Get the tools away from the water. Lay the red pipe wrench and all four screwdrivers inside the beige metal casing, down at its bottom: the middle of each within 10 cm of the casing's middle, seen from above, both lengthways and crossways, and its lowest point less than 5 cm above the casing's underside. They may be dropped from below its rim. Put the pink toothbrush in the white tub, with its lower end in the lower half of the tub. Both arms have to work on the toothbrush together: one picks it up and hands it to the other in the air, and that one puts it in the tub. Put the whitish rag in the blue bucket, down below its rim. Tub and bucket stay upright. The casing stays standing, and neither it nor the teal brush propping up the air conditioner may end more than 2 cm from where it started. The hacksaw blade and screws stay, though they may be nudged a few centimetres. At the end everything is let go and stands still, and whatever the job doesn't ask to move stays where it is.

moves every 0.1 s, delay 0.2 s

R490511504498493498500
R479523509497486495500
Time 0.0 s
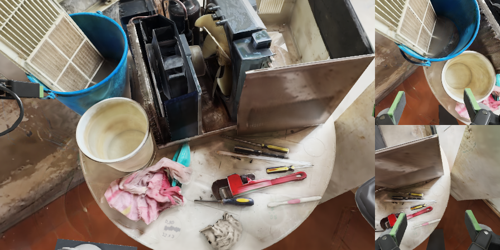C566 R592614302504588548599502488091e560570155 L410615322504588548600500491091e413570171

R463540516494475491500
R453552523493467488500
R447561525492462486500
R447565525491460485500
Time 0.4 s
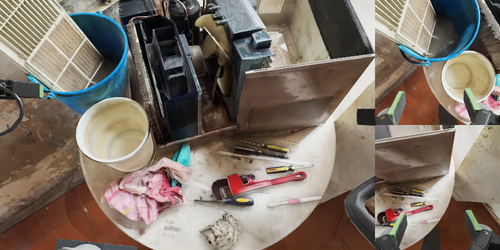C566 R583623304500590544600496507091e564568158 L410615322504588548600500491091e413570171

R448567520491460484487
R450568516490459484487
R451570510490459484477
R453572506491458484487
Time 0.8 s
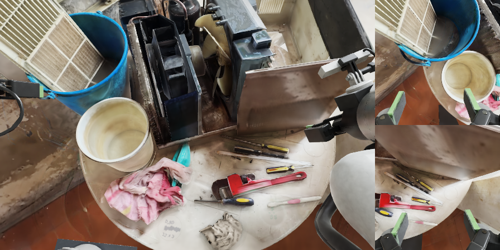C566 R567642309497594535588486546078e573558170 L410615322504588548600500491091e413570171

R454574500491458484470
R454575496491458485481
R457578498491461486468
R460580502492464487478
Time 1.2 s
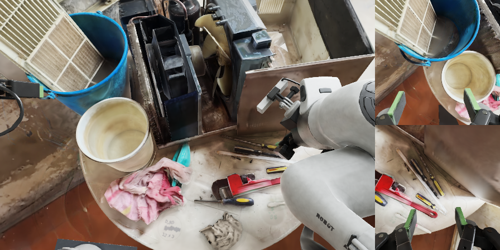C566 R552663308499597525559481579055e575549189 L410615322504588548600500491091e413570171

R469579512494471489483
R477578522495478492494
R485565529496486495495
R492554532497492497500
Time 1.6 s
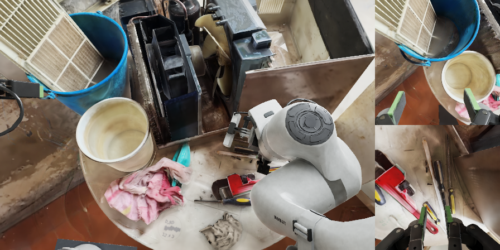C566 R542685307503598519529481594027e569545214 L410615322504588548600500491091e413570171

R496535527499497498500
R497520520
R498508514
R498500510
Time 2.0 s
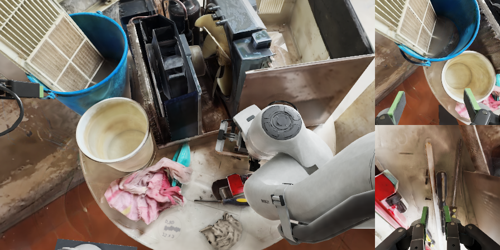C566 R540698312504599516522484596028e562546234 L410615322504588548600500491091e413570171

R499497508
R499497507
R500498506
R500499503
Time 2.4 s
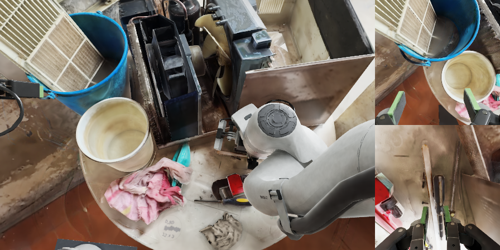C566 R540699314504599516522483596028e562547237 L410615322504588548600500491091e413570171

hold
hold
hold
hold
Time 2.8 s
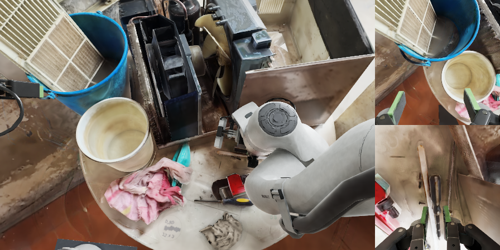C566 R540698315504598517522482596028e562547237 L410615322504588548600500491091e413570171

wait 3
R499506501
R497512503501499500500
R496516504502499500500
R497519505
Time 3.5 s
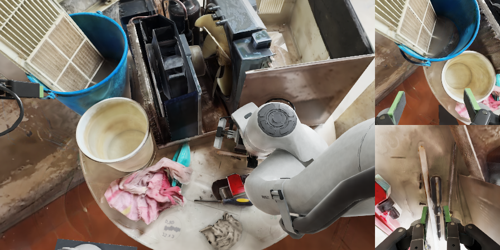C566 R539699315504598518522482596028e562547238 L410615322504588548600500491091e413570171

R499520506502500500500
R498520507
R498519507
R498519507
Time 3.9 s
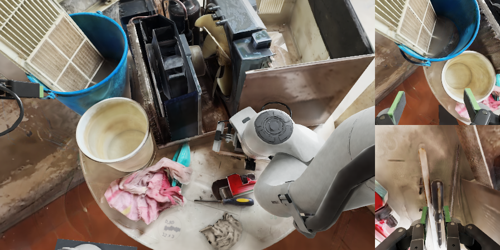C566 R539704315504598520521480596028e560550245 L410615322504588548600500491091e413570171

R499517507
R500517507
R500512506
R500509503
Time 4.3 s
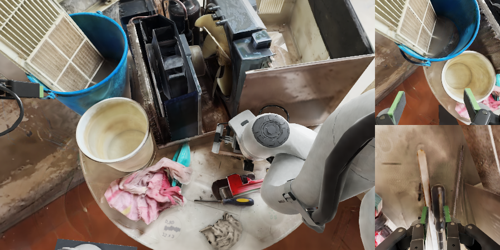C566 R538709317503598520521479595028e558553250 L410615322504588548600500491091e413570171

R500507500499500498472
R499502502500500499472
R500501502500500499476
R500501501500500499478
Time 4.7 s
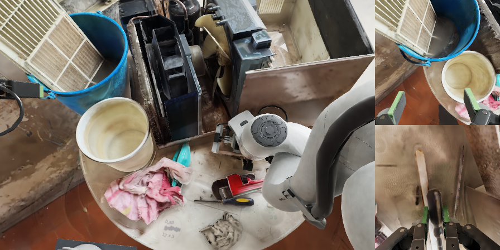C566 R538711317504598520521480596023e557554253 L410615322504588548600500491091e413570171

R500501501500500499478
R500501501500500499478
hold
hold
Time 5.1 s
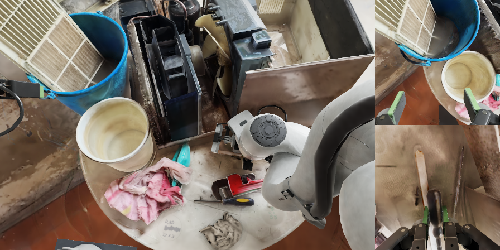C566 R538711317504598520521479596022e556554253 L410615322504588548600500491091e413570171

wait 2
R502491497
R502481494
R502467488
R503454482
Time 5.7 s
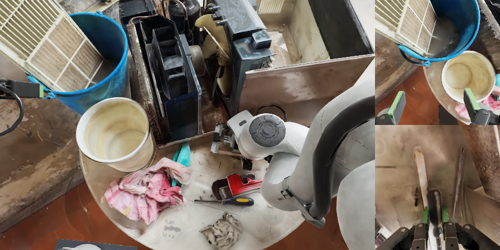C566 R538711318505598520522480595022e557553251 L410615322504588548600500491091e413570171

R507443474
R510437467
R511450471
R510464476502497500490
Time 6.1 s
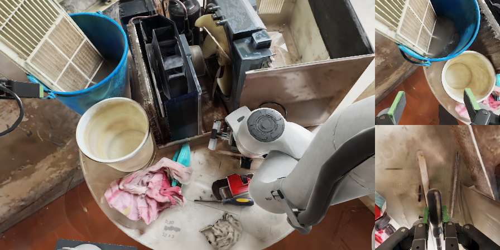C566 R537701315505598519523481595022e560549242 L410615322504588548600500491091e413570171

R509479482
R508489487
R507493490
R507493493
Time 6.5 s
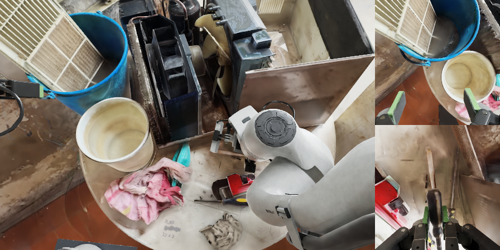C566 R537694311504598520523479595022e563545230 L410615322504588548600500491091e413570171

R506493495
R504493497
R502495498
R501497499
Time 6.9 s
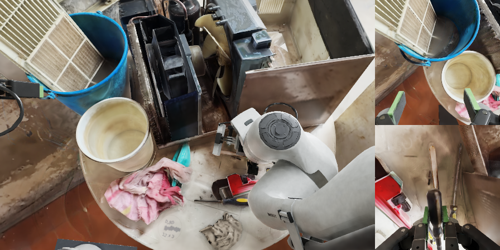C566 R539693309504598520521479596022e564545227 L410615322504588548600500491091e413570171

hold
hold
R499502501
R499502501
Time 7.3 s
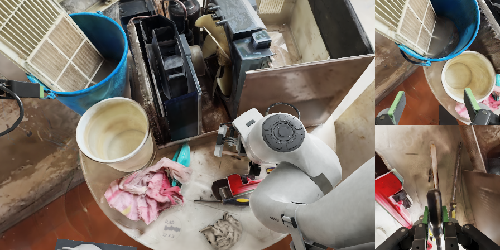C566 R539692309504598521521479596022e565545225 L410615322504588548600500491091e413570171

R499502501
R499502501
R499502501
R499502501
R499502501
R499502501
R499502502
R499501502
R499500503
R499500503
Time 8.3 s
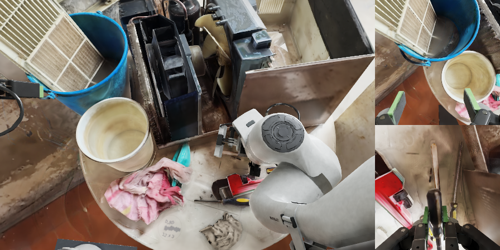C566 R539692308504598520521479596022e565545226 L410615322504588548600500491091e413570171

R499500502
hold
hold
hold
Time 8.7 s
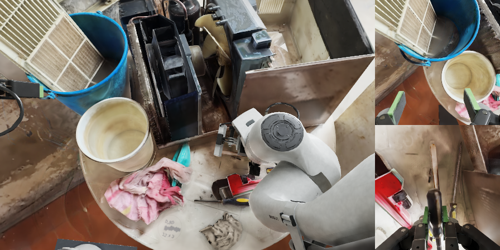C566 R539692309504598520521479596022e565545226 L410615322504588548600500491091e413570171

hold
R501484500500502500490
R502468501500504500490
R505443500499505500490
R506422498500506500490
R508407495500506501490
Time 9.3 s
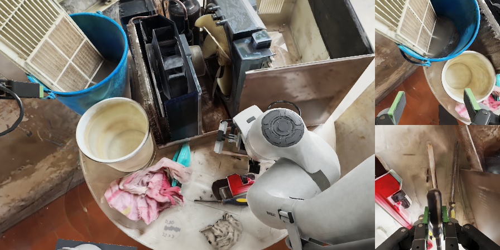C566 R540690310505598519524480595022e566545223 L410615322504588548600500491091e413570171

R510400492500507502490
R510400489500507503490
R510402489499507503490
R509405489498507503490
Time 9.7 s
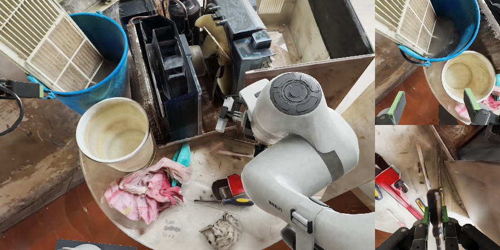C566 R542662312508598519533480592022e574546201 L410615322504588548600500491091e413570171

R509408491498507503490
R508409492498507503490
R508410494497507503490
R512413501497510503490
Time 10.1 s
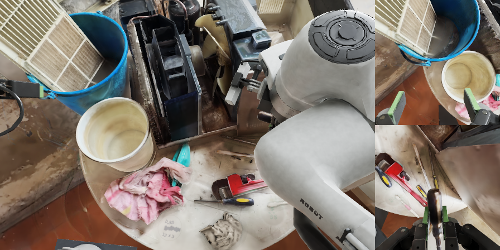C566 R545633311507598518542480589022e579550187 L410615322504588548600500491091e413570171

R517415510497513503490
R529430529497519504490
R539445546496523505490
R545467563495527506490
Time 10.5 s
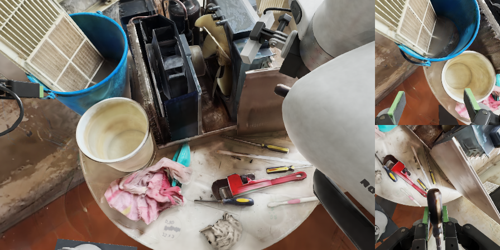C566 R549607312506598518551481584022e579550187 L410615322504588548600500491091e413570171

R547483575494528506490
R539495584494530506490
R532500589495530506490
R519503593495530506490
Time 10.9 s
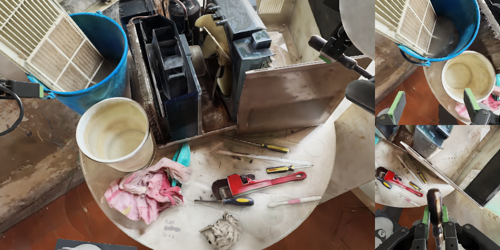C566 R563598330504599516573486567022e574546201 L410615322504588548600500491091e413570171

R509504596496530506490
R501505597497530505490
R497506597497529505490
R496508591497527505490
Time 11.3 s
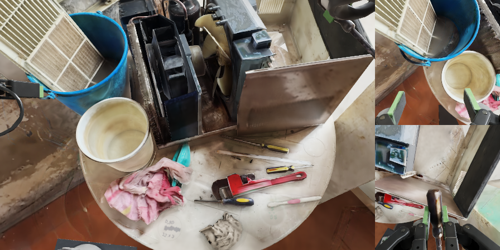C566 R568601356502599513590493543022e569546226 L410615322504588548600500491091e413570171

R496509586497526504490
R498523579496523503490
R498535573495520503490
R499555558493514501490
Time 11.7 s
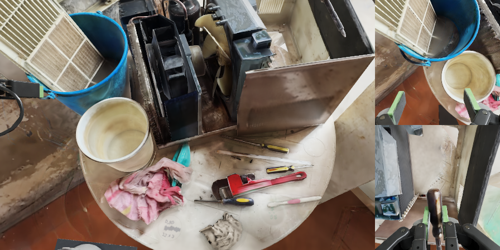C566 R566605378500599512598497522022e565552249 L410615322504588548600500491091e413570171

R501569545493509500490
R501577533493505499490
R500578526494503500490
R499574524497503500490
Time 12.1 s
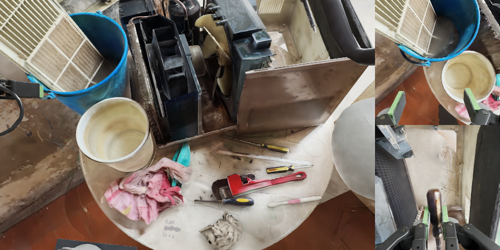C566 R565626394500600504600500509022e563566271 L410615322504588548600500491091e413570171

R498570522
R497566520
R495564518502502501490
R495562515503502501490
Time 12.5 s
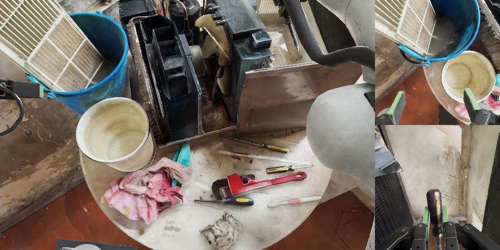C566 R565651401500600501600499508022e562576279 L410615322504588548600500491091e413570171

R495561513504502501490
R496550509504502501490
R497540507503501501490
R499521503
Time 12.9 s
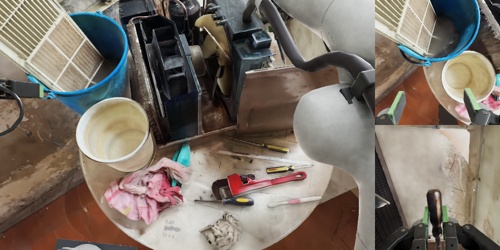C566 R563671405500600504600499508022e561583284 L410615322504588548600500491091e413570171

R500507501
R501498499501502501516
R501494499501502501516
R501494498501501501516
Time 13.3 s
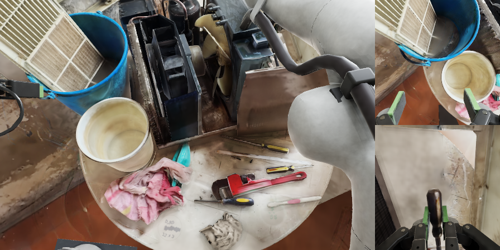C566 R562677407500600505600499508022e561585286 L410615322504588548600500491091e413570171

R501495497500501500508
R501496496
R500498496
R500500496
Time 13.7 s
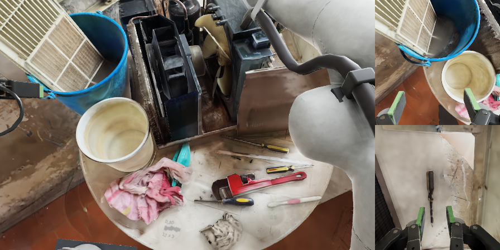C566 R563676407500600506600500507038e561585285 L410615322504588548600500491091e413570171

R500501496
R500501497
hold
hold
